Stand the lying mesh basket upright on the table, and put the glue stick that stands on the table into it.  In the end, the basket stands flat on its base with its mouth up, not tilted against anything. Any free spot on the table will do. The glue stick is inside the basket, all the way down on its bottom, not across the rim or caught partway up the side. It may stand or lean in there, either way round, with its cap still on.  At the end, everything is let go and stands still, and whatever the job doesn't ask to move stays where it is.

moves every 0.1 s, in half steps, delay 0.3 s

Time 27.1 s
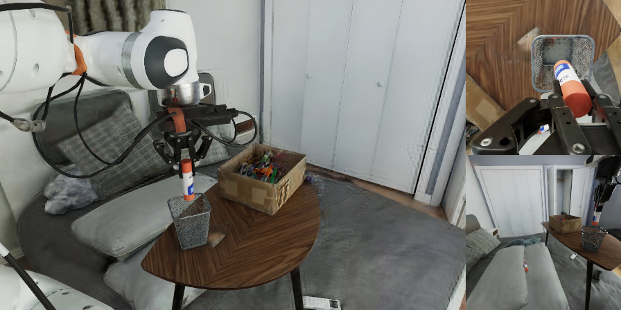C527 R471589406500600500406500466026e426516295

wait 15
R496522505
R494544508
R494572508
R494594505
R494586501
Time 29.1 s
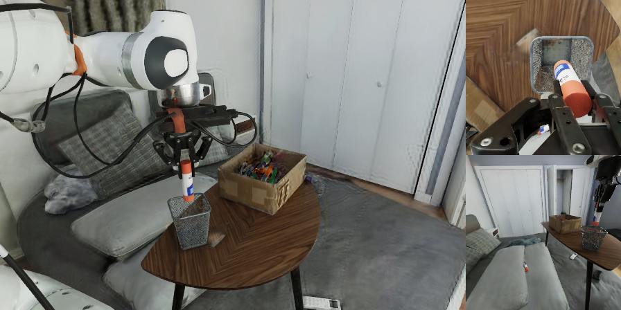C527 R471590406499600499406499466026e426516295

R496588499
R496582499
R494578498
R494556498
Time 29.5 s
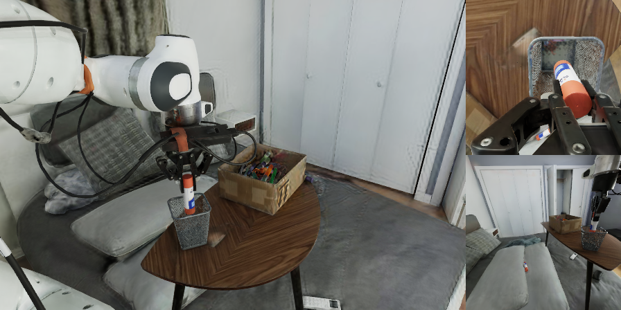C527 R470602407499600499406498466026e427515297

R493548500
R494540501
R494540501
R494538501
